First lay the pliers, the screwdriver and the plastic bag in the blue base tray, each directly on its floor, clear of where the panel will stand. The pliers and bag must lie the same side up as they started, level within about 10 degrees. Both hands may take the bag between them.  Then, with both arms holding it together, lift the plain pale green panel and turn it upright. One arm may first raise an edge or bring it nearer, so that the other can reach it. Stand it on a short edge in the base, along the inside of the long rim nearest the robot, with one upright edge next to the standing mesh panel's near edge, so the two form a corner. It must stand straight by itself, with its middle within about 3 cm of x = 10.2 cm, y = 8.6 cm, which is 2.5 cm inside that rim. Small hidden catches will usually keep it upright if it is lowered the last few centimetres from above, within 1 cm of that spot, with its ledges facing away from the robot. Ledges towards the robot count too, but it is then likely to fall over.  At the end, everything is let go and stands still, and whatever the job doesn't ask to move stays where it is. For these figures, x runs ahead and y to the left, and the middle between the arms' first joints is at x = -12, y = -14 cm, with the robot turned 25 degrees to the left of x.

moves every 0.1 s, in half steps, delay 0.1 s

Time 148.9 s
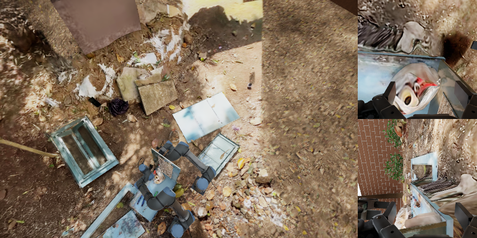C566 R417999362435517426511598513087 L411999329515599502546491589087

L500490500
L500490500
L500490500
L498490501
L500490500
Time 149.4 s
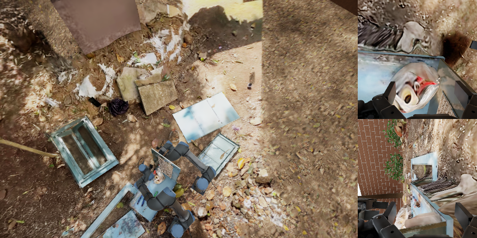C566 R417999362435517426511598513087 L411999329515599502546491589087

L499490503
L499490503
L501492502
L500494500
L500496500
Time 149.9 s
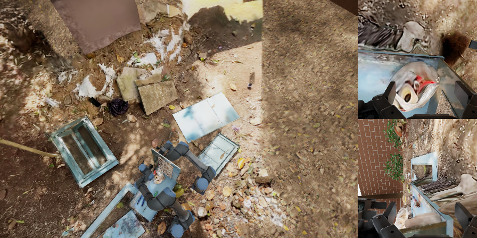C566 R417999362435517426511598513087 L411999329515599502546491589087

hold
hold
R506506506504502498500
R520520523516504496500
R540540553535510493500
R561554583551514488500
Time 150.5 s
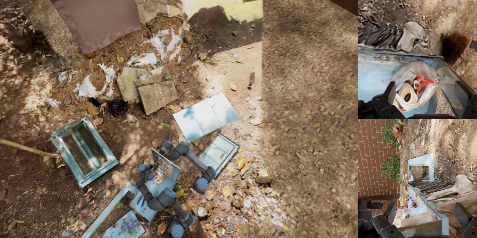C566 R419999365434523428513597519087 L411999329515599502546491589087

R579562607558520485500
R593560625560522481500
R601552632560524481500
R598538626556522481500
R584526604543518483500
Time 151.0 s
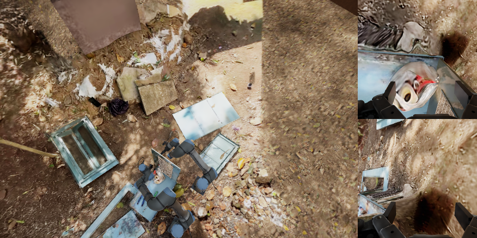C566 R438999390431558458531577556087 L411999329515599502546491589087

R558514569527512487500
R527506529512506493500
R507500505
hold
hold
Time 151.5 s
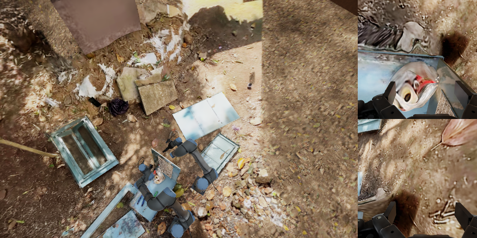C566 R447999402433569473540565565087 L411999329515599502546491589087

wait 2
R504506507503500501500
R516518530510504497500
R537538564520510491500
R562558598530518484500
R587566626540524481500
R607568647546528475500
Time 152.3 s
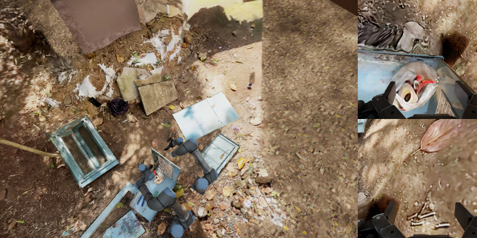C566 R455999414436576488549552570087 L411999329515599502546491589087

R629562658549532473500
R645554662550534471500
R662542655550538471500
R669528643547538470500
R670516624542538473500
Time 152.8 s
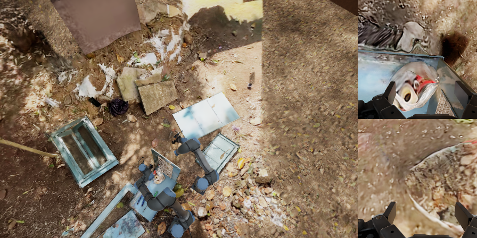C566 R489999453460583539577507564087 L411999329515599502546491589087

R658506603536536474500
R639500579529532478500
R609498554523526483500
R571500530515516490500
R534504511506506494500
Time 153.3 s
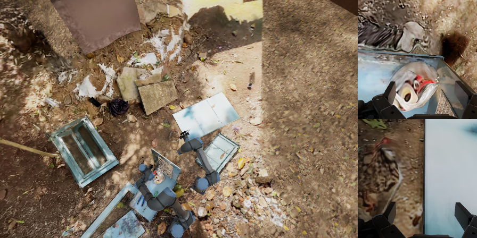C566 R516999470483576563588483545087 L411999329515599502546491589087

R509504500
R504506498
hold
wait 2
R504514500
R508526498
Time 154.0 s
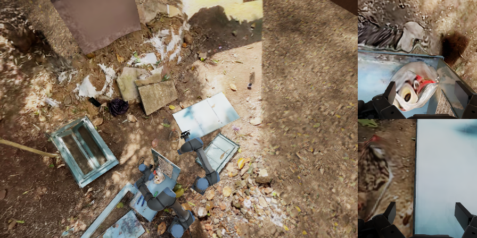C566 R519999471485575564588481543087 L411999329515599502546491589087

R511532499
R514532501
R519530506
R517526507
R516518505
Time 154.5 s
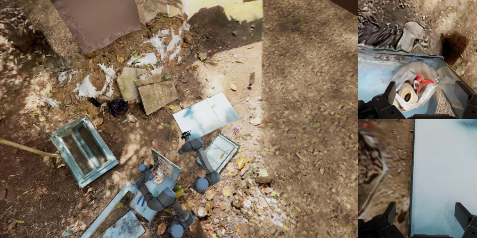C566 R522999472485575564588481543087 L411999329515599502546491589087

R514514504
R500500500
R500500500
R498498488
R494498489
